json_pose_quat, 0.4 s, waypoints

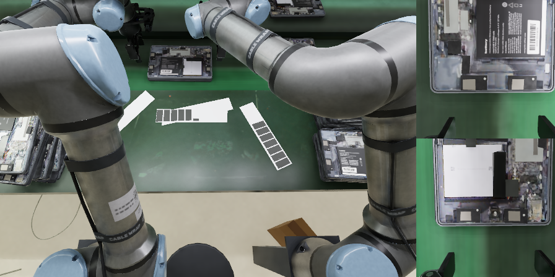R 744 -44 74, 0 7 -100, 100 -1 -1, 87. L 748 261 62, 0 -8 -100, -100 0 0, 88. Camera 66 17 761, 41 -2 -91, -2 -100 1
{"right": {"position": [0.744, -0.044, 0.074], "rotation": [0.027, -0.710, -0.703, -0.024], "gripper": 0.087}, "left": {"position": [0.748, 0.261, 0.062], "rotation": [0.030, 0.705, -0.708, 0.027], "gripper": 0.088}}

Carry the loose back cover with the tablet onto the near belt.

{"right": {"position": [0.745, -0.045, 0.077], "rotation": [0.027, -0.710, -0.703, -0.025], "gripper": 0.088}, "left": {"position": [0.749, 0.260, 0.064], "rotation": [0.029, 0.705, -0.708, 0.028], "gripper": 0.087}}
